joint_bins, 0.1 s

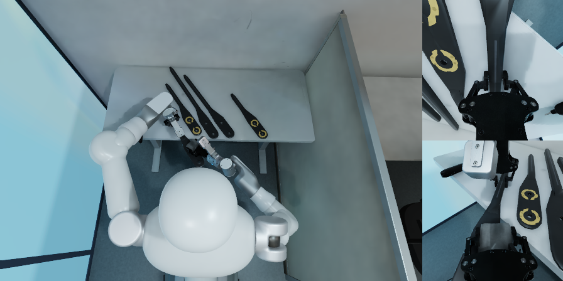R joints 18 24 -50 -101 29 28 1, 444 76 23, 58 71 -40, 78 -63 0, 57. L joints -96 20 128 -54 -9 -24 -56, 573 198 16, 13 -4 -99, -57 81 -11, 24. Camera -4 -19 1202, 38 0 -93, 5 -100 2

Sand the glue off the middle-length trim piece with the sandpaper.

127 128 128 127 128 129 128 145 128 128 128 128 128 128 128 38
